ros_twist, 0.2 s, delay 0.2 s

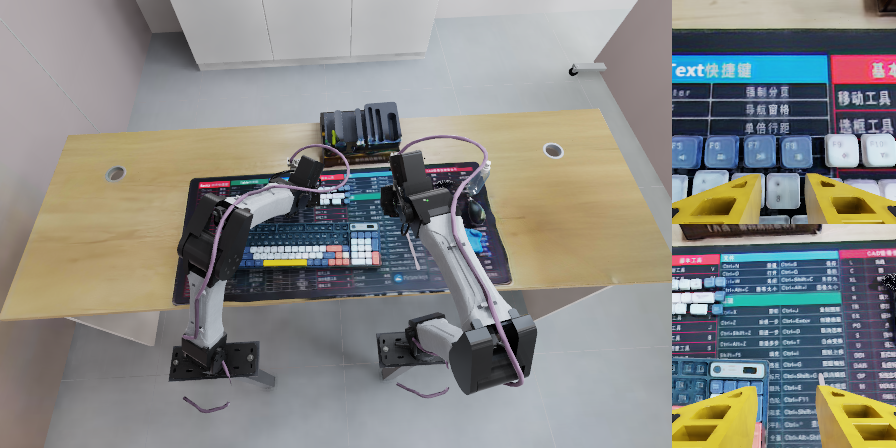R 309 -209 204, 59 -2 -81, -1 -100 1, 30. L 447 28 26, 57 0 -82, 0 -100 0, 20. Camera -123 -48 936, 45 -1 -89, -6 -100 -1

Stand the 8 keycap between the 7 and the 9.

right_twist: {linear: {x: 0.000, y: 0.000, z: 0.000}, angular: {x: 0.00, y: 0.00, z: 0.00}}
right_gripper: {position: 0.030}
left_twist: {linear: {x: -0.046, y: 0.078, z: 0.203}, angular: {x: -0.13, y: -0.25, z: 0.00}}
left_gripper: {position: 0.030}
